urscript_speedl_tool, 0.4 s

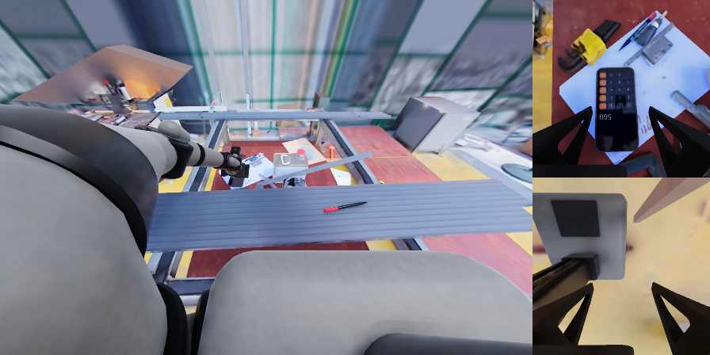R 275 900 -69, 0 100 6, 100 0 1, 89. L -144 542 562, 5 81 58, 100 0 -9, 88. Base. Camera 585, 0 72 70, 100 -1 0

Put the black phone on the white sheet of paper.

speedl(in_tool([0.000, 0.000, 0.000, 0.00, 0.00, 0.00]), a=5) # right
rq_move(3) # right
speedl(in_tool([0.091, 0.053, -0.150, -0.11, 0.02, 0.15]), a=5) # left
rq_move(0) # left
set_base([0.000, 0.000, 0.000])
